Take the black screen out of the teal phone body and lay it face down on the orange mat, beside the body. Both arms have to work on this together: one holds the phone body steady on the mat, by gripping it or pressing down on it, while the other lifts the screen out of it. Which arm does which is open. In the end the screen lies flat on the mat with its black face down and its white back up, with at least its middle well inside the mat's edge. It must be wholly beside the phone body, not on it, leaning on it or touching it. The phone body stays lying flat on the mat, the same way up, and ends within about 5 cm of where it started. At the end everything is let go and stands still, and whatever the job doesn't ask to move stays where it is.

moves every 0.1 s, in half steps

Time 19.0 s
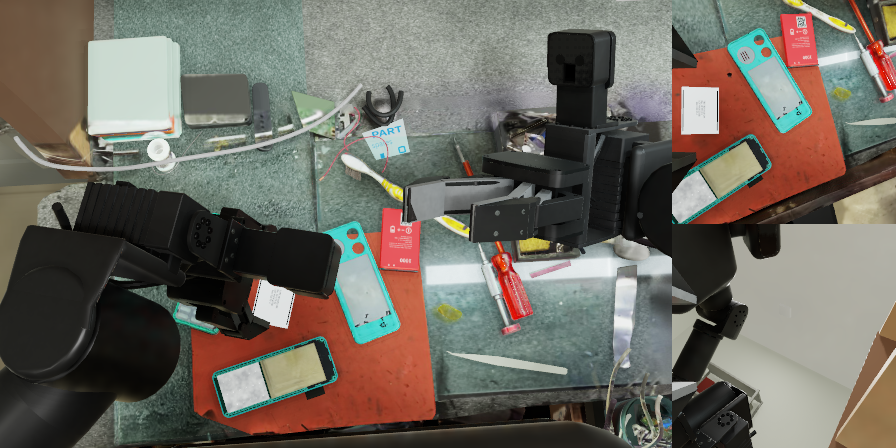C577 R520645287423443471436567537058e600647237 L485704283533594494481501402064e419653217

done
